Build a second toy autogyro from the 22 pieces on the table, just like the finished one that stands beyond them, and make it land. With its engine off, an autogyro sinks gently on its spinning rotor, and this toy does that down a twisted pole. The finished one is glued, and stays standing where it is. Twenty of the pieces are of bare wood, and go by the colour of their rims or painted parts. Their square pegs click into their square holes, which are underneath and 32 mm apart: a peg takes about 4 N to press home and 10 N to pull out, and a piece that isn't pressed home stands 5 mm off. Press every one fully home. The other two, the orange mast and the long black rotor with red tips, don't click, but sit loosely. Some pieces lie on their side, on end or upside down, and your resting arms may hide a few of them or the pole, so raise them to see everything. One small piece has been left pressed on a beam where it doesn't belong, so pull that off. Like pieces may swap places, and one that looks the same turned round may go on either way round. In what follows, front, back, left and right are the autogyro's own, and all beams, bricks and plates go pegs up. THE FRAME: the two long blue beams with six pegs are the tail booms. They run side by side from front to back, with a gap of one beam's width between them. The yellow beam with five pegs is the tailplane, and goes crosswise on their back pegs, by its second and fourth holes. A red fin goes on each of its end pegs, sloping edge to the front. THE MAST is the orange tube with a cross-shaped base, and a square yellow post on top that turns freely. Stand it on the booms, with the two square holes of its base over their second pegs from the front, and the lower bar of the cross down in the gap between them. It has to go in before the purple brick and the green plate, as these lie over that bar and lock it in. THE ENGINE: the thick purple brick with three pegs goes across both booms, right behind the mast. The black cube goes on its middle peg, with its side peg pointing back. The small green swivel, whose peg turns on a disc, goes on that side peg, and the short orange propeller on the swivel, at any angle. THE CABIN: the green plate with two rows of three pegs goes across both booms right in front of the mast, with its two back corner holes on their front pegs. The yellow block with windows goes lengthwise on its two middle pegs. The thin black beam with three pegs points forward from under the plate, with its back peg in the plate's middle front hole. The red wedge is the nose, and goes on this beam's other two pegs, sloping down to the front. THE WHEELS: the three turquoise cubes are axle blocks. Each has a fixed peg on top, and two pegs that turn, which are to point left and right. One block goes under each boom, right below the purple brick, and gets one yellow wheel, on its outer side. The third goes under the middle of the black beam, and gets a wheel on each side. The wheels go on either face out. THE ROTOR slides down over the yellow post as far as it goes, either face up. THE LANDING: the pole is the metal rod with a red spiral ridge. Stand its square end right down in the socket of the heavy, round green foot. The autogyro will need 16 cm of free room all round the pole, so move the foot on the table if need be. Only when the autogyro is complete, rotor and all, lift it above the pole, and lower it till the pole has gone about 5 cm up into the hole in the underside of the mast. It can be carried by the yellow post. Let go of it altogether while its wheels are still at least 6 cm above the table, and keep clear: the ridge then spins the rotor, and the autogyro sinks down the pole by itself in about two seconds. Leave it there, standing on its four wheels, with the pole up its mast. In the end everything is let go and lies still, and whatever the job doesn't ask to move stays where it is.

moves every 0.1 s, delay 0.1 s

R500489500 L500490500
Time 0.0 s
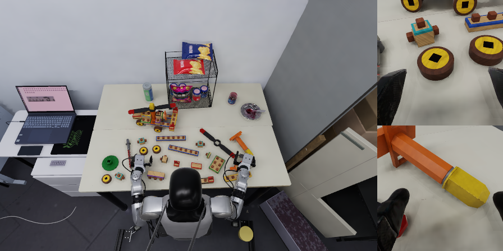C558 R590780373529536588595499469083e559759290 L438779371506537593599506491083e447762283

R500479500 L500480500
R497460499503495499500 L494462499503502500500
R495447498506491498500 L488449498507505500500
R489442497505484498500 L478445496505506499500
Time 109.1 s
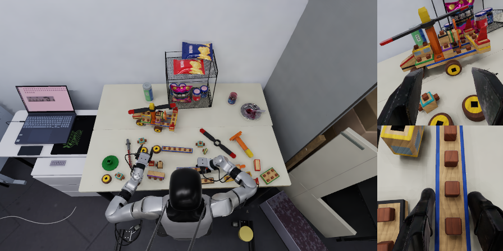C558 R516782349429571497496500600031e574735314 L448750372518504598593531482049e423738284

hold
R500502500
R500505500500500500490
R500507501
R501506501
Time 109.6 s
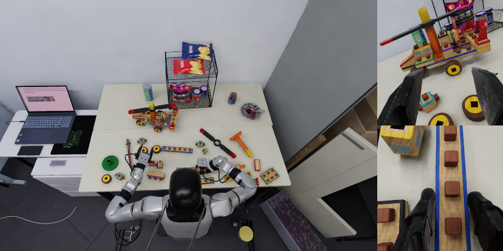C558 R516784349429571497496500600031e573735314 L448750372518504598593531482049e423738284

R501505501
R501505500
R500504500
R500502500
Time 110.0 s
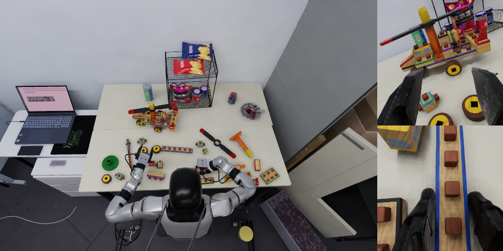C558 R516785349429571497496500600031e573736314 L448750372518504598593531482049e423738284

hold
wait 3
R501501500500501500515
R501501500499501500515
R500500501499501500512
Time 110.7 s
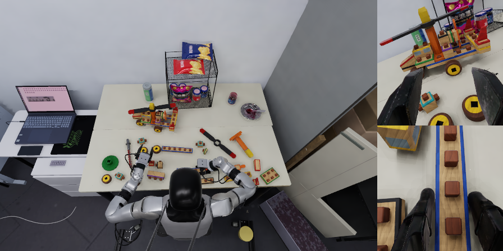C558 R516786349429571497496500600038e573737314 L448750372518504598593531482049e423738284

hold
hold
hold
hold
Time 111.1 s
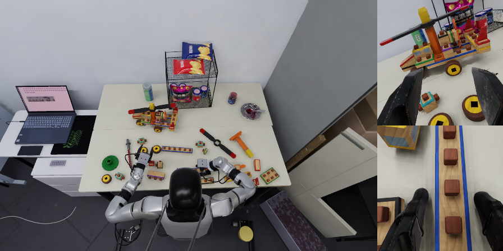C558 R516786349429571497497501600044e573736313 L448750372518504598593531482049e423738284

R504491500
R509483500
R504472509500503503500
R496466519499507506500
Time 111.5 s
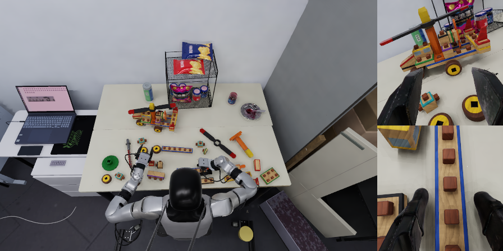C558 R518783349429571498498501600044e574735314 L448750372518504598593531482049e423738284

R485474527497512507511
R478484529496515507511
R481494525496513505506
R482498525496513502500
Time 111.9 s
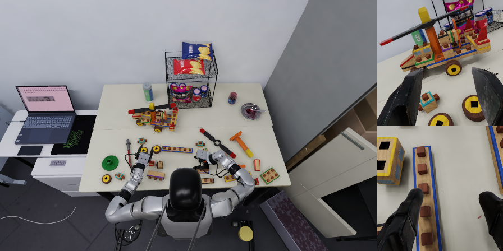C558 R512774358424565505510504599055e571734318 L448750372518504598593531482049e423738284

R478500528497514501500
R477501528497515500500
R478503528498515498500
R479503527499514496500
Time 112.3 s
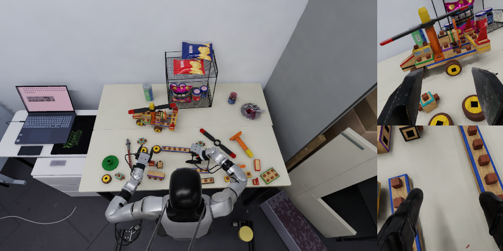C558 R503774366424564515525508596055e563736323 L448750372518504598593531482049e423738284

R481503524499513495500
R488503519499510496500
R491503516501508496500
R492501514502507496500
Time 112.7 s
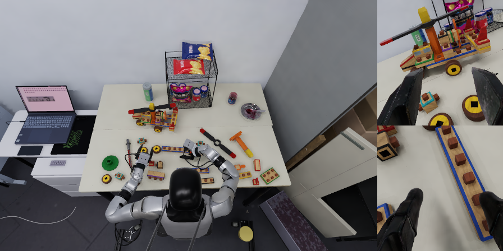C558 R495776373430567524538508592055e555737328 L448750372518504598593531482049e423738284

R492500512503506496500
R494499511503505496500
R494499510503504497500
R494499509502503497500
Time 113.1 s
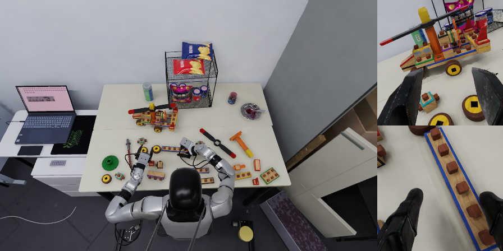C558 R492776377434569529544505589055e550737330 L448750372518504598593531482049e423738284

R495499509502503497500
R496498509503503497500
R496499507503503498500
R497498505502502498500
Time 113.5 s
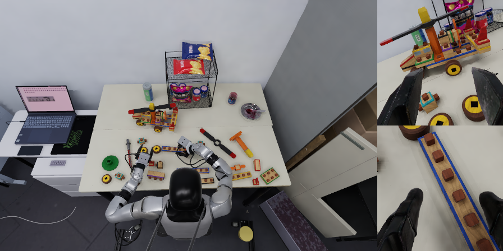C558 R490777379437570532548502588055e547737331 L448750372518504598593531482049e423738284

R499497504
R500497503
R499497502
R499497502
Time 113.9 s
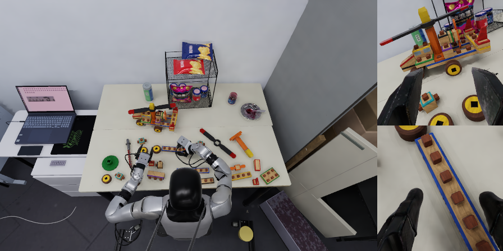C558 R490777380438571534549502587055e546737331 L448750372518504598593531482049e423738284

R499497502
R499498502
hold
hold
hold
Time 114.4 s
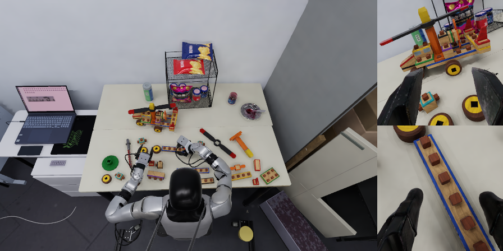C558 R490776380439571534549500587055e546737332 L448750372518504598593531482049e423738284

hold
R494511503
R491522507
R493521507
R498517507
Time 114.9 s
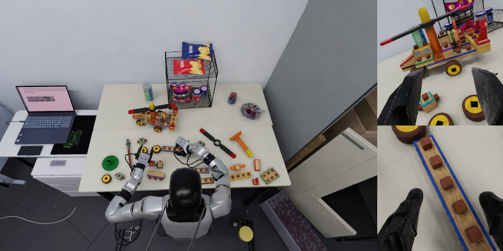C558 R487780381438570534549501587055e543738332 L448750372518504598593531482049e423738284

R498515505
R496513503
R498511503
R500507501501500499460
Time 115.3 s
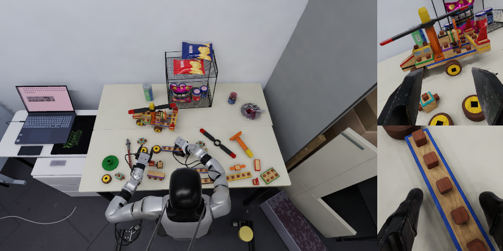C558 R486785383438570535549500587055e539738332 L448750372518504598593531482049e423738284

R501504500501499499460
R501502499500499500460
R503506497498500499477
R503507497498500498487
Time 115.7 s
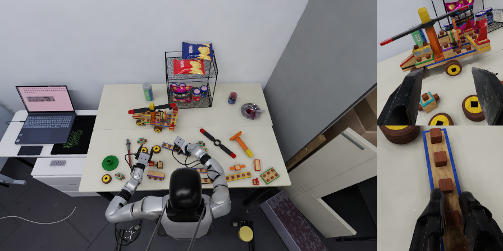C558 R485784384437569536549499587014e538738332 L448750372518504598593531482049e423738284

R503507497498500498487
R504507497498500498487
R503502497
R503497497
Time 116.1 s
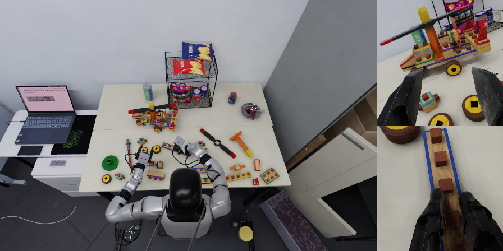C558 R485784384437569536548499588014e538738332 L448750372518504598593531482049e423738284

R502489497
R502481499
R499482500
R495485502502500503490
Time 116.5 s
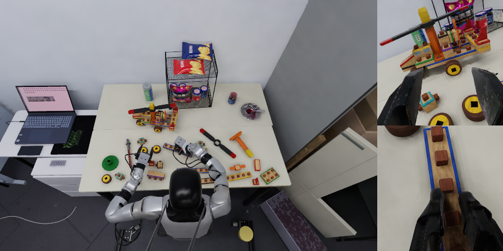C558 R487783382440573534549500587014e539737332 L448750372518504598593531482049e423738284

R494490502502500503490
R496492503502500502490
R497493502
R497493503
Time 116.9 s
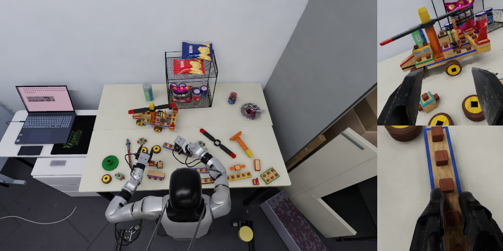C558 R486781382440572534549500587014e540737332 L448750372518504598593531482049e423738284

R497493502
R498495502
R498497501
R499498501
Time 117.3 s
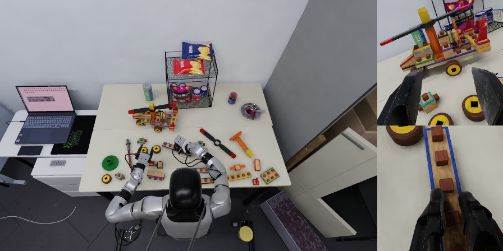C558 R486780383439571535549500587014e540737332 L448750372518504598593531482049e423738284

hold
hold
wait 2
R500489500
R500478500
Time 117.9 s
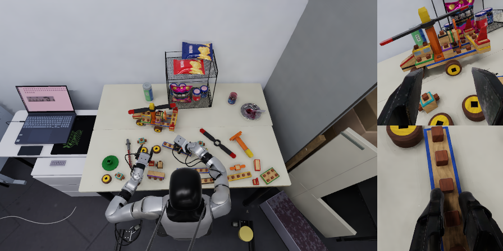C558 R486779383439571535549499587014e541736333 L448750372518504598593531482049e423738284

R516469491497497502490
R532467483494495504490
R538475478494496503537
R531486474495497502537
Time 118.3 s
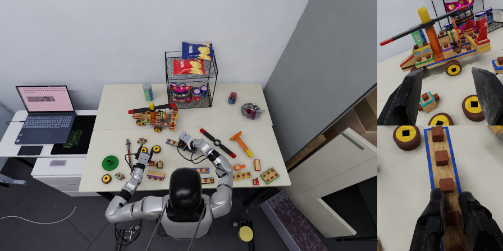C558 R494769382437570533548502588017e549732333 L448750372518504598593531482049e423738284

R531492476496499500528
R522495484497500500508
R523498485498502499500
R529501484498504498500
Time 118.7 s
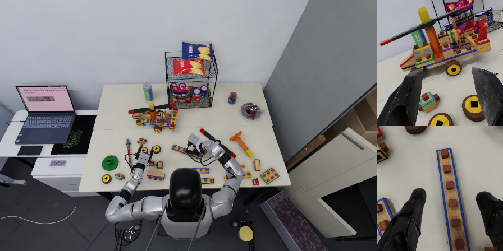C558 R504765375437571530547505588049e560731328 L448750372518504598593531482049e423738284

R536501483499506496500
R525500486499505497500
R521500488500505498500
R521501490500506498500
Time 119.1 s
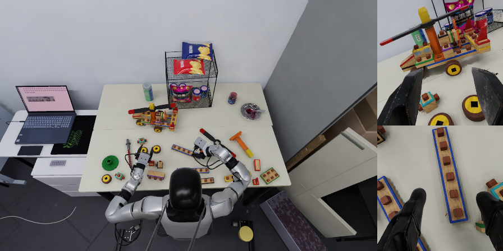C558 R514765370441574533552503585049e568731323 L448750372518504598593531482049e423738284

R521501491500506497500
R517500493499505498500
R515501494499505498500
R514502495499505499500
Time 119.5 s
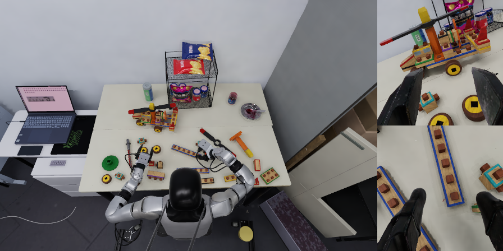C558 R520764368445575537557501582049e571730319 L448750372518504598593531482049e423738284

R512502495499504499500
R512502496499504498500
R512502496499504498500
R512503496499504498500
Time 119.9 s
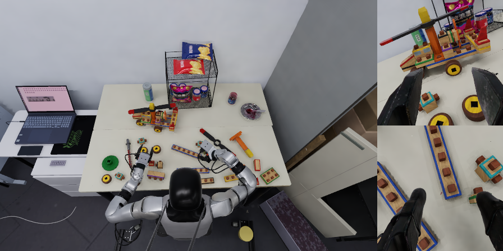C558 R523764367447575539560500580049e573730317 L448750372518504598593531482049e423738284

R510503497499503499500
R507503498
R506503499
R505503499
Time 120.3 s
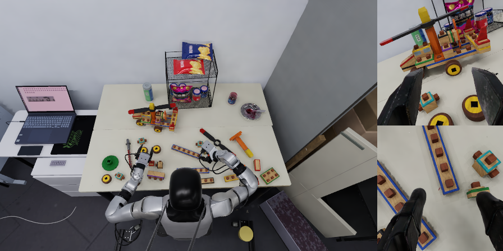C558 R525764366448576540561499579049e574730316 L448750372518504598593531482049e423738284

R505504499
R504503500
R502501500
hold
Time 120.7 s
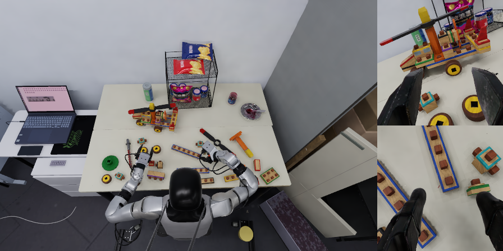C558 R526765366449576540562500579049e575730315 L448750372518504598593531482049e423738284

hold
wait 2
L488496500
L478493500
L473491500
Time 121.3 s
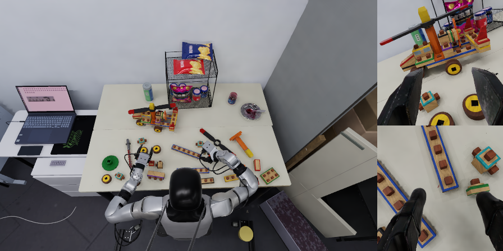C558 R526765366449576540562500579049e575730315 L446750372518505598593531481049e423737283

L481492501
L484492501
L485493501
L484494501
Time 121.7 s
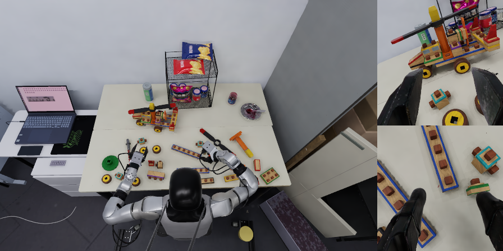C558 R526765366449576540562500579049e575730315 L440748371518505598593531481049e422735282

L486494501501500500500
L488495501
L489495500
L489495500
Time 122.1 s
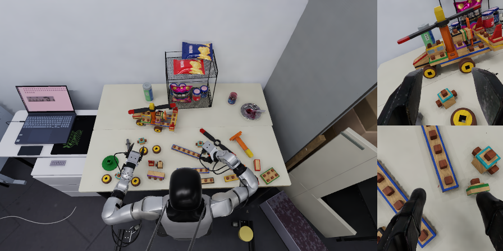C558 R526765366449576540562500579049e575730315 L436746371519505598593531481049e422733282

L489495500
L490496501
L493497501
L495498501
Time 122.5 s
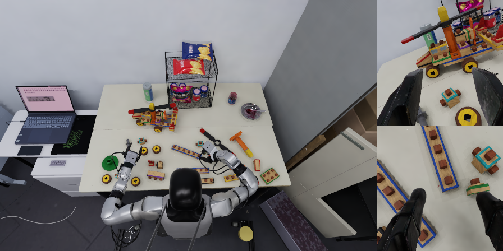C558 R526765366449576540562500579049e575730315 L433746371519505598593531481049e421733281

L497498501
L497498500
L497498500
L497498501
L498498501
hold
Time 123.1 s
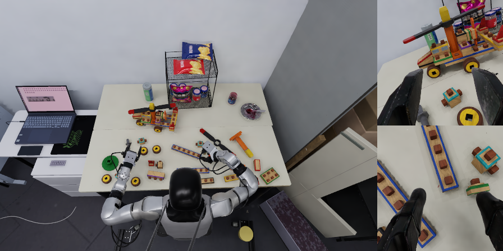C558 R526765366449576540562500579049e575730315 L433745371518504598593531481049e421732281

hold
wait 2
R489508507498495504500
R479515513497491507500
R480515515498492506500
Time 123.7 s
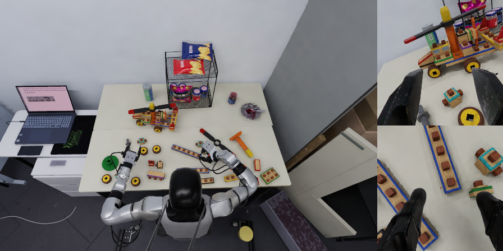C558 R524766367445575537560504580049e573731316 L432745371518504598593531481049e421732281

R482515513500491504500
R483513512502490502500
R483511512504490502500
R487509510504492501500
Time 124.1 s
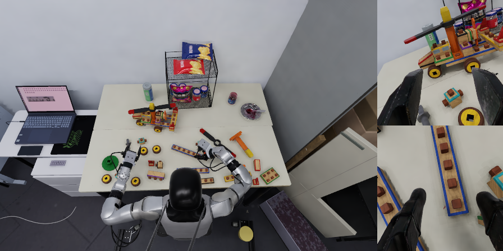C558 R517771371437572530550508586049e569733321 L432745372518504598593531482049e421732281

R489507508504492500500
R490505507504493499500
R491504505504493499500
R492503504504494499500
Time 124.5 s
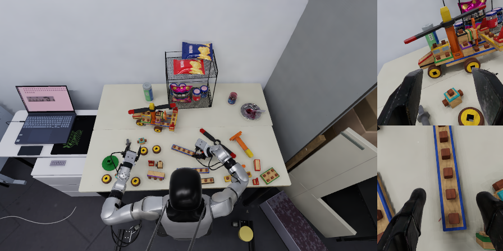C558 R514774373435571528544505590049e565734323 L432745372518504598593531481049e421732281

R491502504504494499500
R491502505504494499500
R492502504504494499500
R494500503503496499500
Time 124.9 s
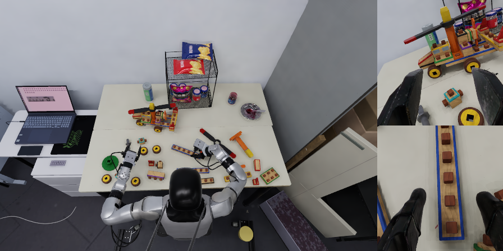C558 R512776375434570526538502592049e564735324 L432745372518504598593531481049e421732281

R495498501502497500500
R496497500
R496497500
R496498500
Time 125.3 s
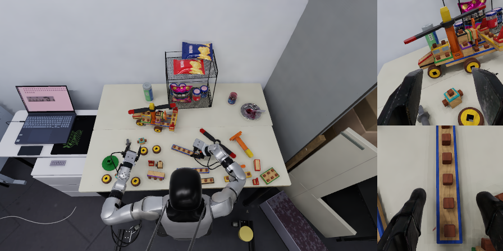C558 R511776375434570526537500593049e563735325 L432745372518504598593531481049e421732281

R497498500
R497498500
R498498500
hold
hold
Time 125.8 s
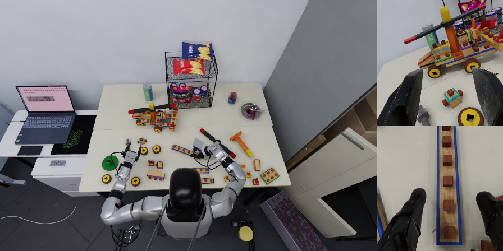C558 R511776375433570526536500593049e562735325 L432745372518504598593531481049e421732281

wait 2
R497507501
R494514502
R493520504
R495524505
R496522504
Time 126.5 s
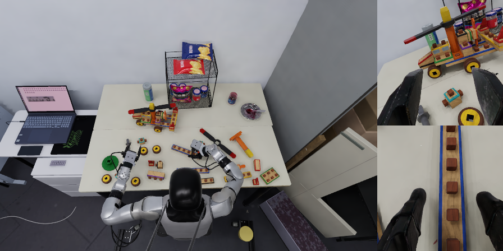C558 R507780376432569525534500594049e560737326 L432745372518504598593531481049e421732281

R497520504
R499515502
R500512502
R502508501
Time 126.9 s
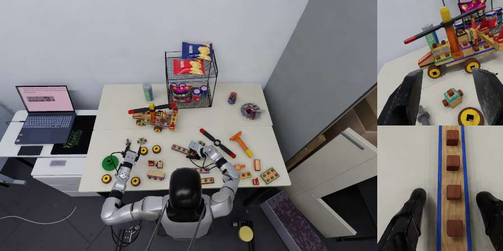C558 R505785377433569525534500594049e556739326 L432745372518504598593531481049e421732281

R501506500
R502504499
R501503498
R501503498499500499460
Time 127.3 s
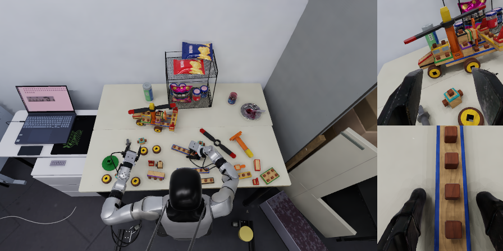C558 R505786377433570525535499594049e555740326 L432745372518504598593531481049e421732281

R501503498499500499460
R502503499499501499465
R502503499499501499470
R502502499499501500470
